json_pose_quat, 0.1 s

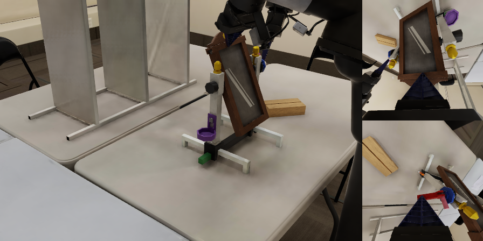R 402 -199 232, -6 34 -94, -39 86 34, 0. L 400 8 330, 42 -26 -87, 38 92 -9, 0. Camera -206 912 640, 58 -68 -45, -76 -65 0
{"right": {"position": [0.402, -0.199, 0.232], "rotation": [0.008, -0.202, 0.963, 0.177], "gripper": 0.000}, "left": {"position": [0.400, 0.008, 0.330], "rotation": [0.239, 0.178, 0.950, -0.094], "gripper": 0.000}}

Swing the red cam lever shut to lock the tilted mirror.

{"right": {"position": [0.405, -0.197, 0.230], "rotation": [0.008, -0.207, 0.961, 0.181]}}
